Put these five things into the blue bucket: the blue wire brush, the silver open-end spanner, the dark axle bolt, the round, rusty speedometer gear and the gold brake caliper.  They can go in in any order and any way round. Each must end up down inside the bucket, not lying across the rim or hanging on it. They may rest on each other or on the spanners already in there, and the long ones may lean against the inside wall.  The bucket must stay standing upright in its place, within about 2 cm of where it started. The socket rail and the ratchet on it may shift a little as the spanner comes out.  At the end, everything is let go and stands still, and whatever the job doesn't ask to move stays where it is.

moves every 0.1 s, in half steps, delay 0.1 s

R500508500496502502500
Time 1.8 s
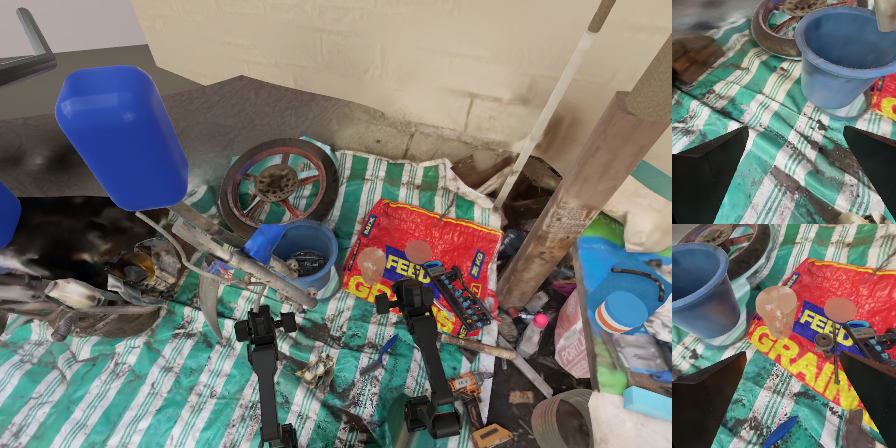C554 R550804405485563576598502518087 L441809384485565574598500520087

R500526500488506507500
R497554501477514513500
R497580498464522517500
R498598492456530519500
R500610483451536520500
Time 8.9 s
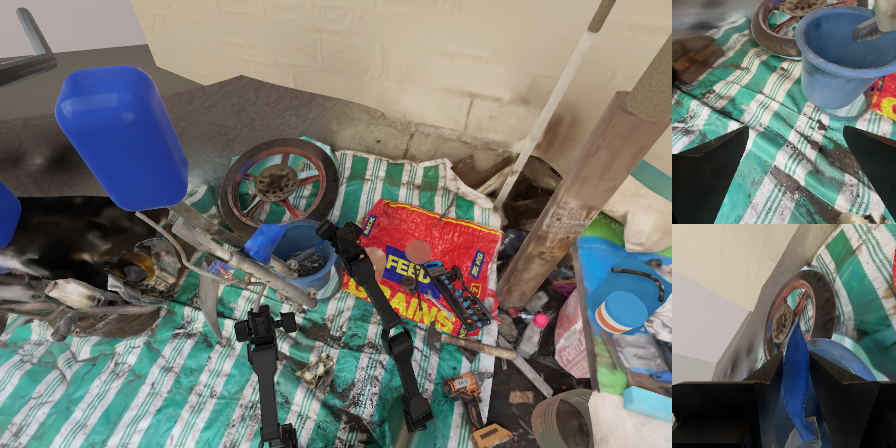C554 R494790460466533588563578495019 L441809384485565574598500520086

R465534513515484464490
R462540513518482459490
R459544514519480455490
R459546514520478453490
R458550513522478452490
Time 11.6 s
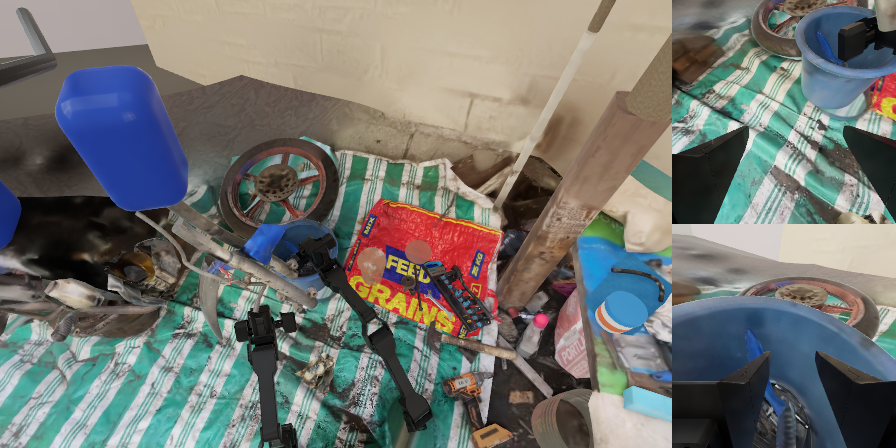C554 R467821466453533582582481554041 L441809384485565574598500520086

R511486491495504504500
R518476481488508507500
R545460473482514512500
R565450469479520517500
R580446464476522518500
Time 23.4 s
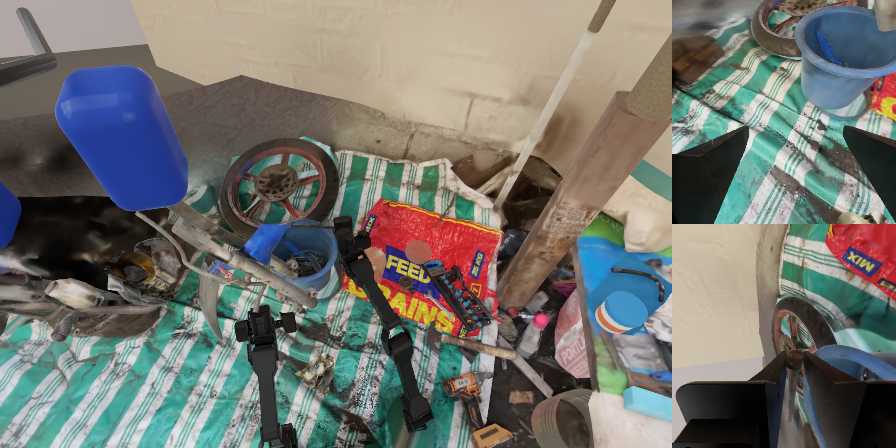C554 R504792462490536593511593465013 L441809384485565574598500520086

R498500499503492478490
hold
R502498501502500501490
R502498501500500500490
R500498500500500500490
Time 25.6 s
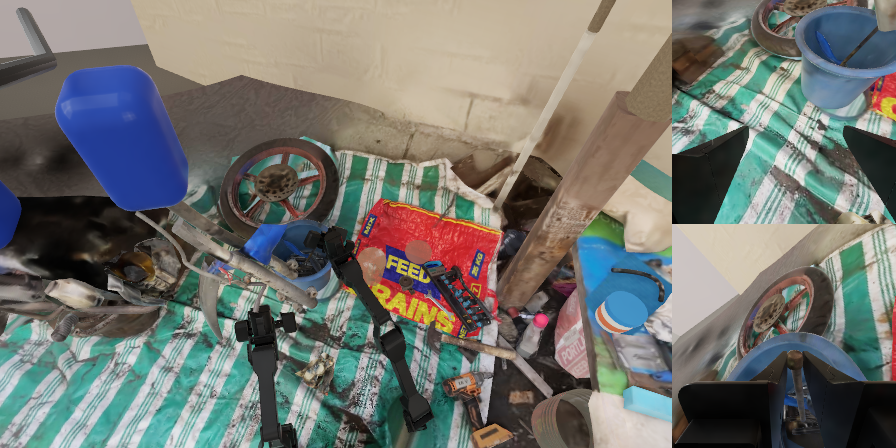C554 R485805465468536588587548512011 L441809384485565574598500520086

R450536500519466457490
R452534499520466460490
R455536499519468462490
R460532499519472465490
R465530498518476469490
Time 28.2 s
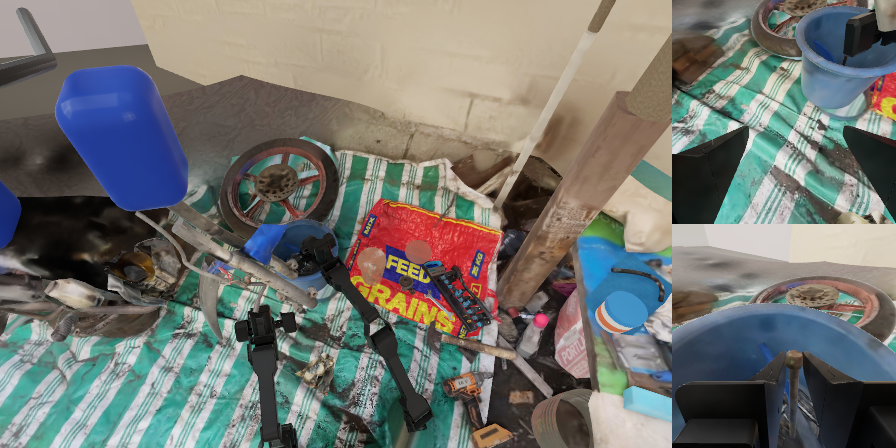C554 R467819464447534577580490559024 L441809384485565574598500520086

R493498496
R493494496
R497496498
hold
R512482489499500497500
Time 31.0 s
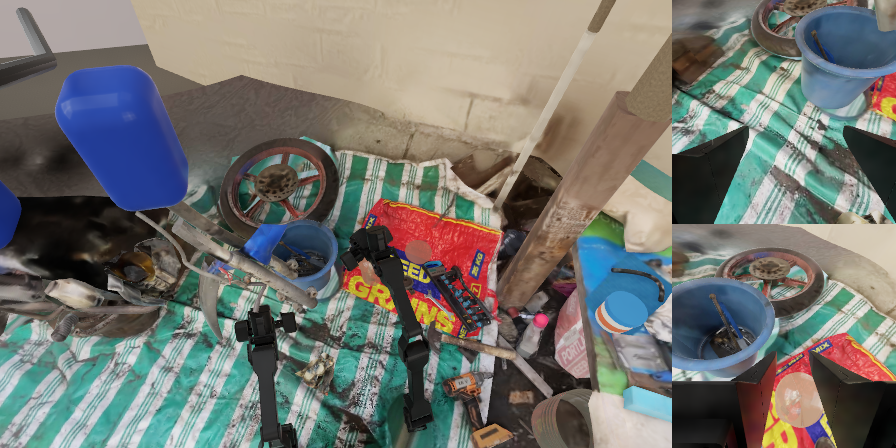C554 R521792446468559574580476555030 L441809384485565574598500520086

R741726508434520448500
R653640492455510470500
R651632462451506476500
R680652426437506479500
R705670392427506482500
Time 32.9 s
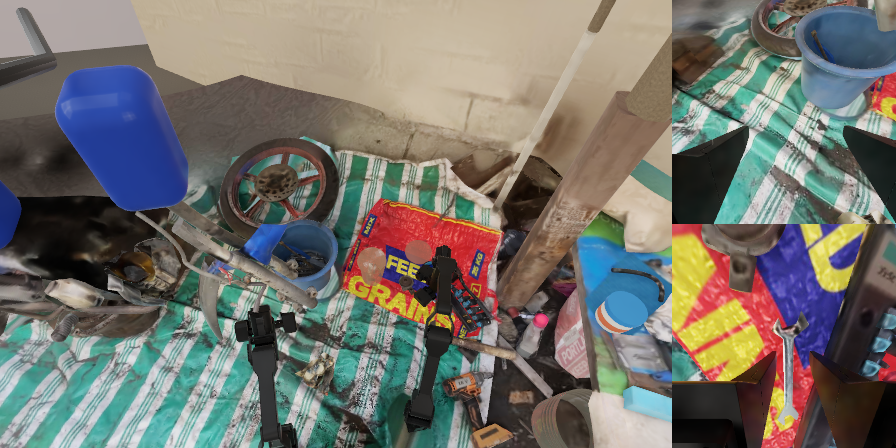C554 R594857427504600505578494562030 L441809384485565574598500520086

R498510499
R500508500
R500508500
R500508500
R500510500
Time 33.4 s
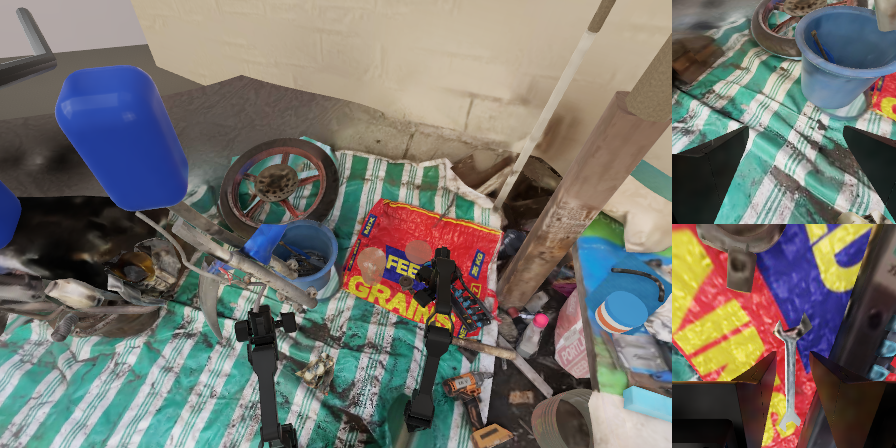C554 R594859427504600505578494562030 L441809384485565574598500520086

R500510500
R500510500
R498510499
R500510500
R501510498
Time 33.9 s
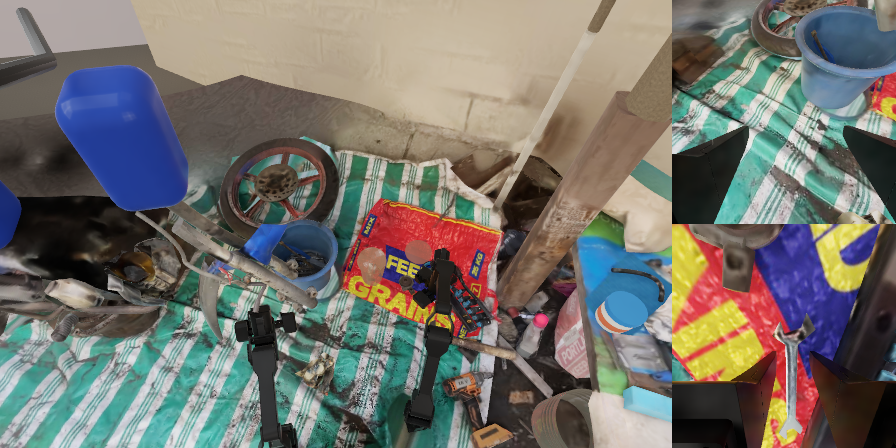C554 R594861427504600505578494562030 L441809384485565574598500520086

R500510500
R500508500
R500508500
R500510500
R500510500
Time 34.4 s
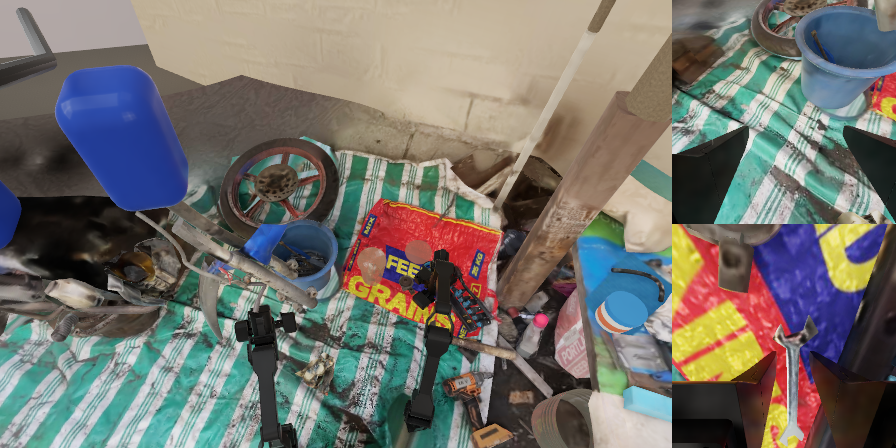C554 R593863427504600505578494562030 L441809384485565574598500520086

R500508500
R500510500
R500500500
R500500500
R498502499
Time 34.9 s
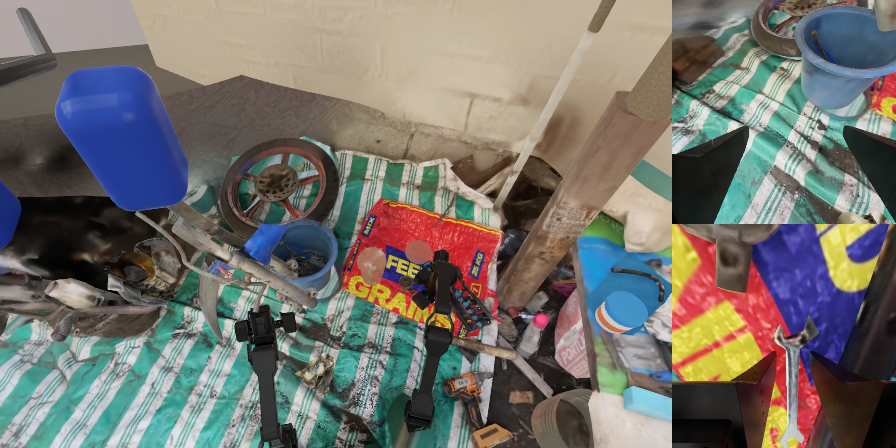C554 R594863427504600505578494562030 L441809384485565574598500520086

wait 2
R501500498
R500498500
R502498501500500500470
R501498498500500500470
R500500500500500500485
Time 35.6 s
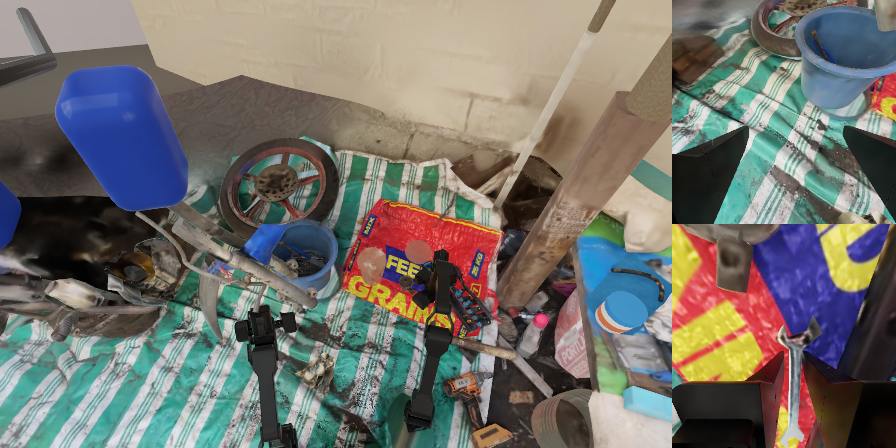C554 R594863427504600504578494562015 L441809384485565574598500520086

R500500500501500498487
R500500500500500500487
R500500500500500500487
R493480503507502504490
R492464502514504507490
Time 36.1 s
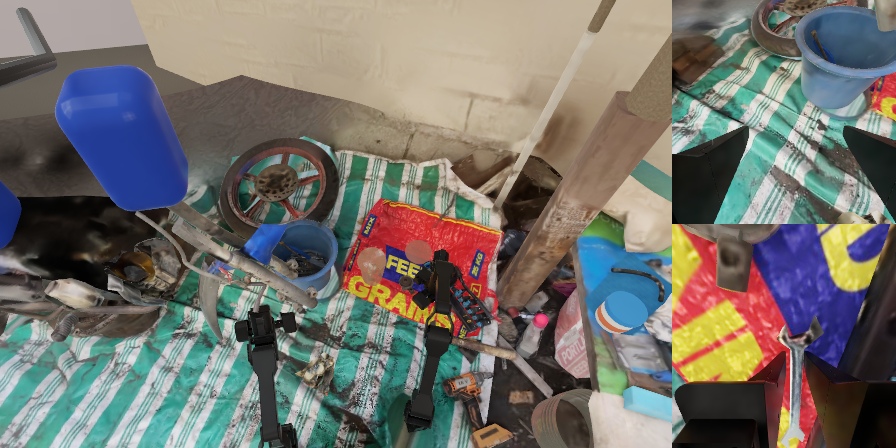C554 R594863426504600504578494562013 L441809384485565574598500520086

R469438510525506512490
R448426516530508516490
R425420522529506517490
R417426523528506516490
R411430524528506516490
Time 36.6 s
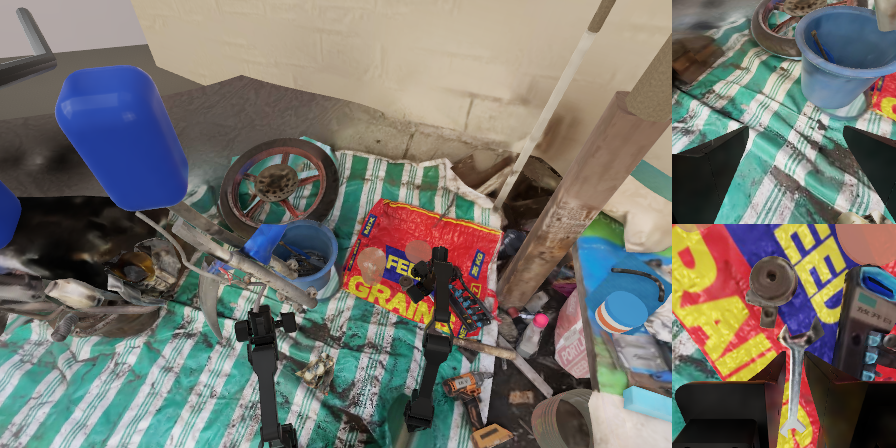C554 R584849430494597524582491556013 L441809384485565574598500520086

R409430523525504517490
R409432523525504517490
R409432523525504517490
R408432525524502518490
R408432525522502517490
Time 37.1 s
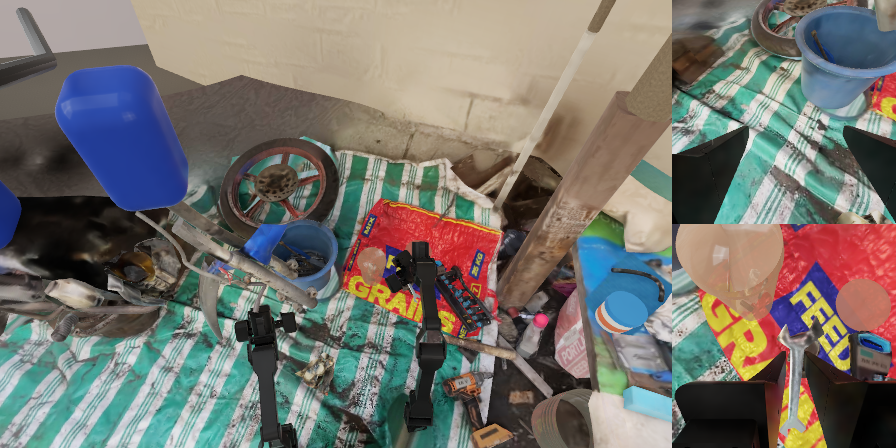C554 R560831437482587546586491550013 L441809384485565574598500520086

R408432525522502517490
R408432525524502518490
R408432525523500520490
R407430524523500520490
R408432525523500520490
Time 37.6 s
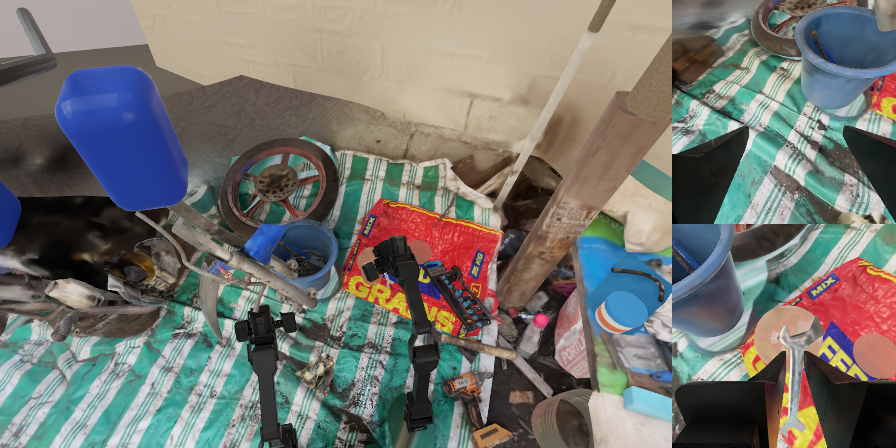C554 R536815443470573561588496548013 L441809384485565574598500520086

R410432526523500520490
R408432525522498522490
R408432525523498523490
R407432524523498523490
R409432523523498523490
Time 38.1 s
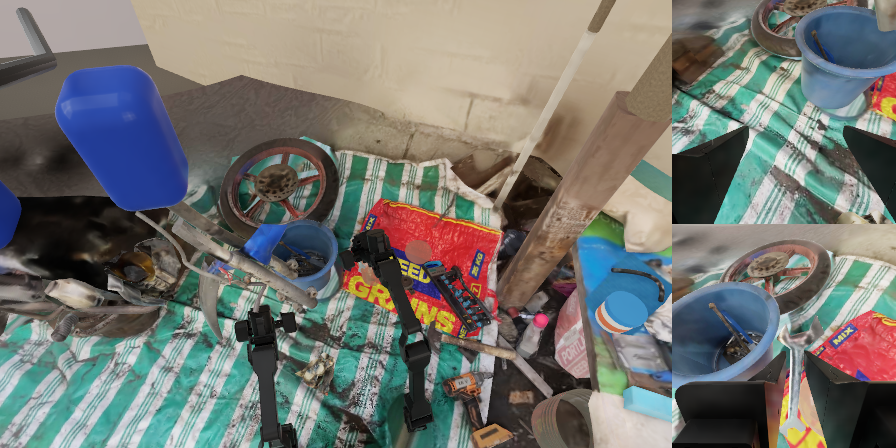C554 R513799450458554573587503549013 L441809384485565574598500520086

R413432521523498523490
R416436521523498523490
R436450517519500518490
R453462512514500515490
R477482506506500506490
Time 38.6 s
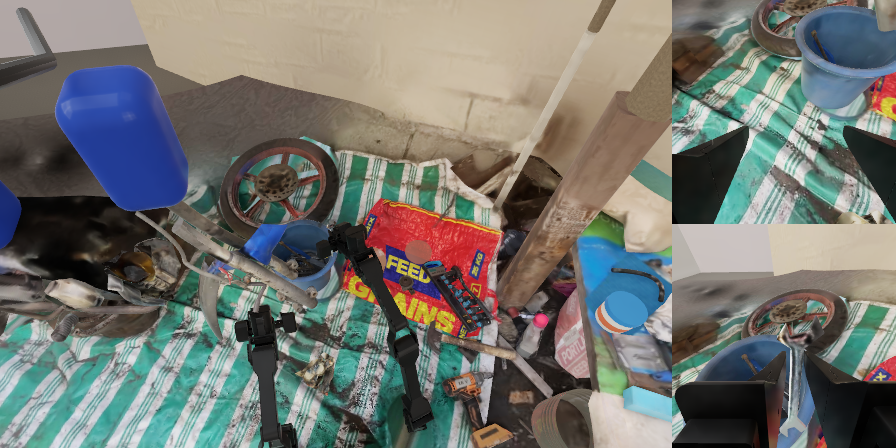C554 R492786455449532580586509551013 L441809384485565574598500520086

R493492503
R500496500
hold
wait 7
R491508506503498499490
R469526525508498498490
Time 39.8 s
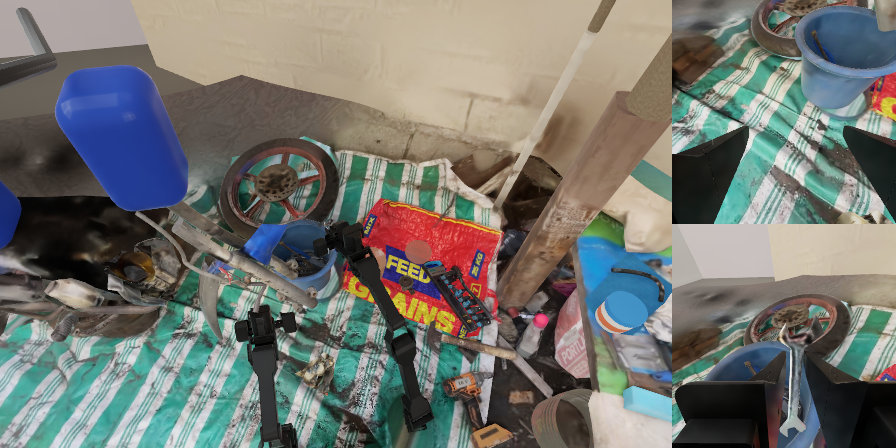C554 R490784456449530581586510551013 L441809384485565574598500520086

R436556541514496497490
R409584549518494495490
R397600549521492495490
R397604539521492495490
R406598526519494496490
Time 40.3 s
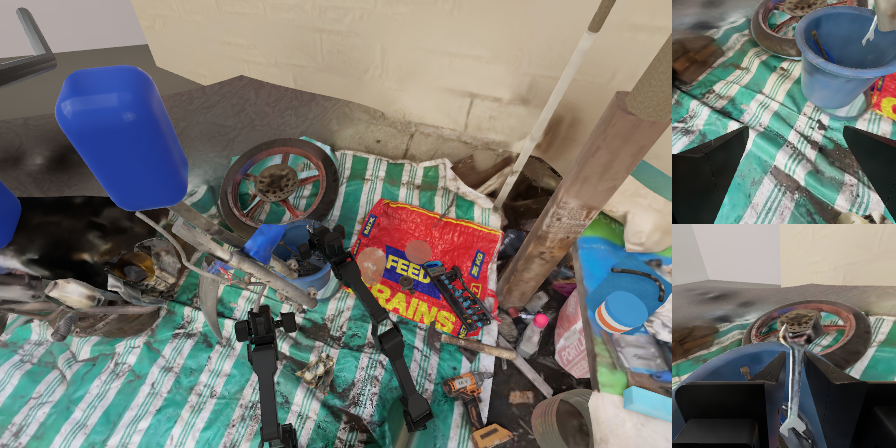C554 R472803466445521581583499556013 L441809384485565574598500520086

R426582513516496498490
R455552506510498500490
R483518503
hold
hold
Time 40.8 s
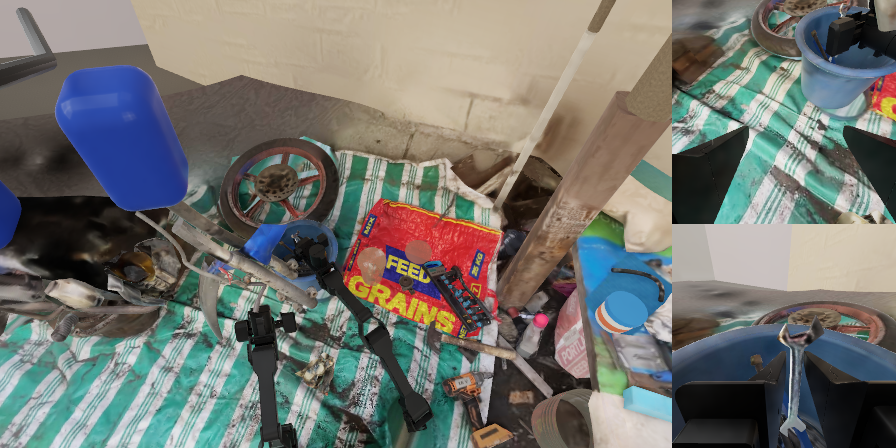C554 R459818468443514581581493558013 L441809384485565574598500520086

hold
hold
R500498500502500501521
R500500500500500500521
R500502500500500500520
hold
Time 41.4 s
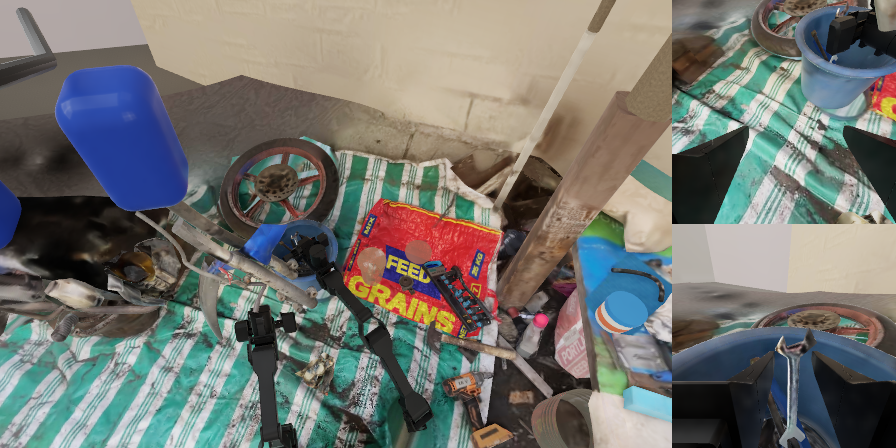C554 R459817468443513581581493558034 L441809384485565574598500520086

hold
hold
R509492490499496494500
R522480478498494492500
R543466469499490487505
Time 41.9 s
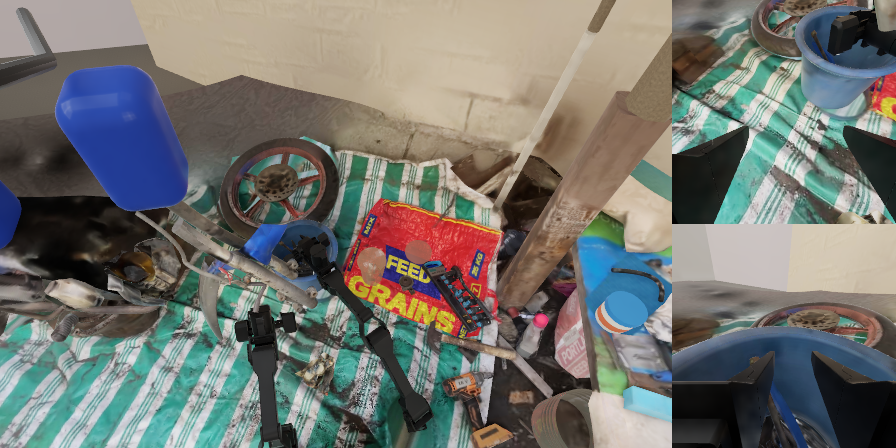C554 R460816467443515581580491559034 L441809384485565574598500520086

R556456463500488486505
R565452462502486482510
R568448459502488482507
R566452460501488484500
R558454460502490487500
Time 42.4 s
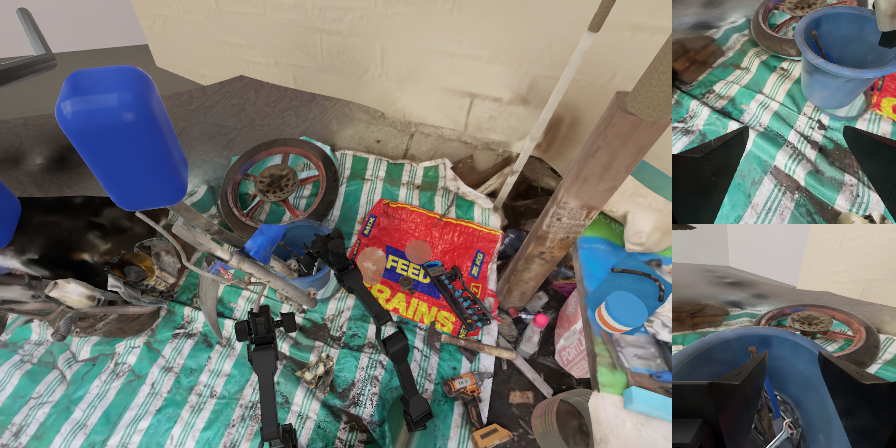C554 R475804458437522574572481567047 L441809384485565574598500520086

R543466469502492489500
R532474478503494492500
R513488487
R505498496
hold
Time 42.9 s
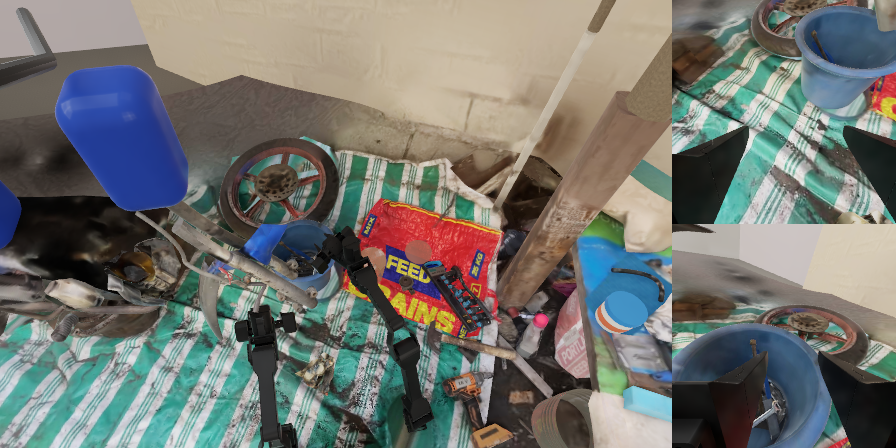C554 R483796452434525571567475570047 L441809384485565574598500520086

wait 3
R497510491498498496500
R487534465494492484500
R475566426490480469500
R472592384487468455500
R476616349485460444500
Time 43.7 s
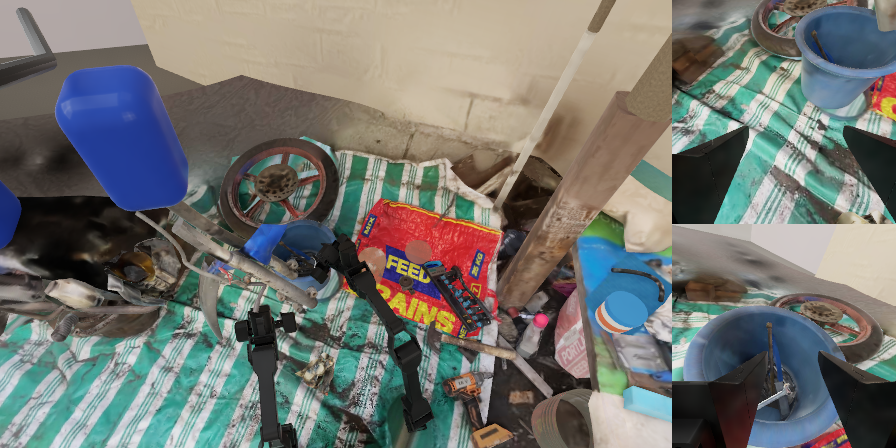C554 R481805442433538563556470577047 L441809384485565574598500520086

R492626319484450438500
R513630299482442437500
R535626287481436439500
R554612291482434444500
R568596307481438453500
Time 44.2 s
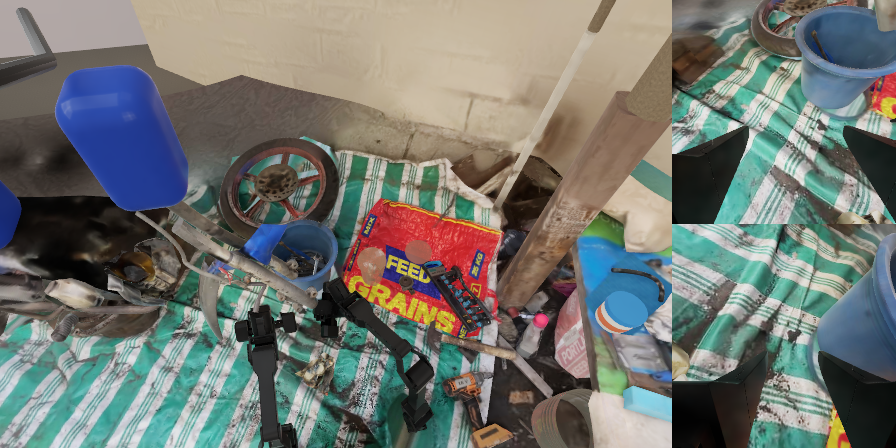C554 R483835393442578522496470595047 L441809384485565574598500520086

R569574337482446462500
R560552376487458472500
R540530426491472484500
R516510472496488495500
R501500496
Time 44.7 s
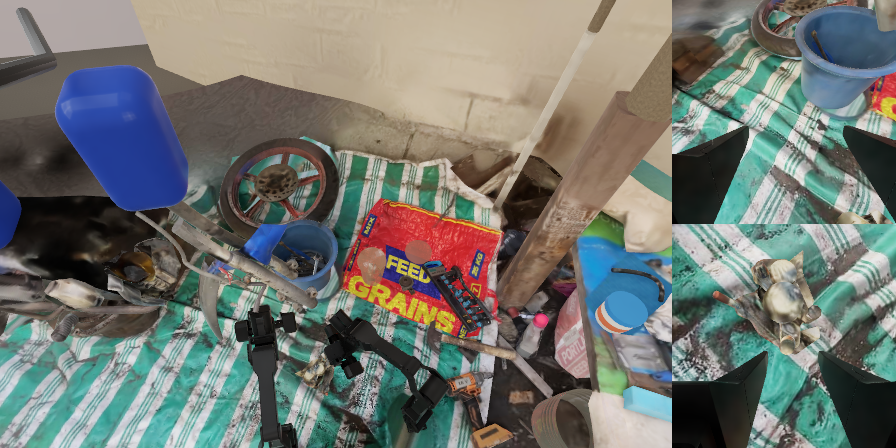C554 R497848362460591494455486588047 L441809384485565574598500520086

R500498500
hold
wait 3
R493512500
R480542501503500502500
R471566500
